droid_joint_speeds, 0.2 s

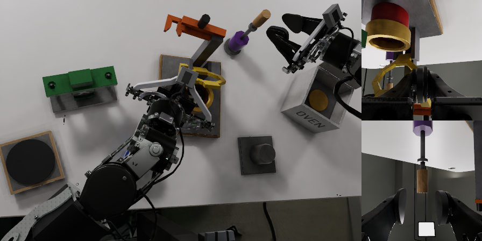R joints 37 43 -45 77 50 26 -19, 440 -146 180, 67 59 -44, -66 75 0, 45. L joints -13 -30 46 111 -26 22 41, 324 53 126, 75 -33 -58, 40 92 -1, 0. Camera 145 200 707, 17 -25 -95, -2 -97 25

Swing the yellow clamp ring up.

[0.00, 0.00, 0.00, 0.00, 0.00, 0.00, 0.00, 0.45, -0.56, 0.17, -0.05, -0.30, -0.22, -0.10, 0.55, 1.00]
